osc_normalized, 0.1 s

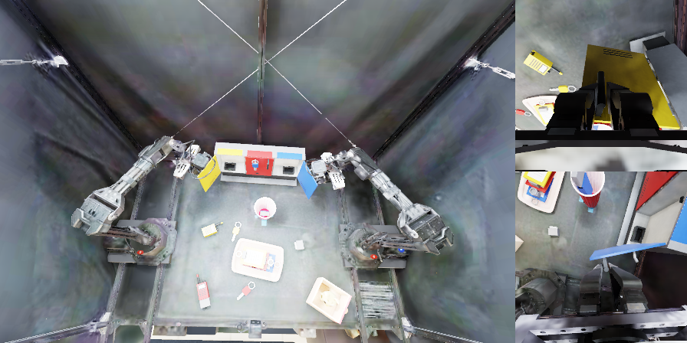R 233 -254 225, -7 33 -94, 97 24 1, 9. L 260 263 224, -11 -32 -94, 94 -34 1, 9. Camera -177 9 1139, 44 0 -90, 2 -100 1

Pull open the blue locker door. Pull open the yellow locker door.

[0.025, -0.026, 0.001, 0.001, 0.002, 0.073, 0.94, 0.028, 0.023, 0.001, 0.001, -0.003, -0.074, 0.95]
